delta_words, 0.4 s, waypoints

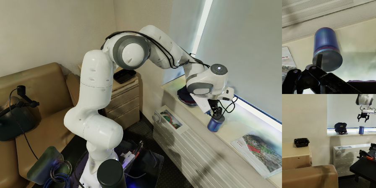R 410 717 607, 22 96 16, -33 -8 94, 88. Camera 938, 0 70 72, 100 0 0

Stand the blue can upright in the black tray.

R right 49 down 4 near 18 tipnear 3 tipright 6 close 1
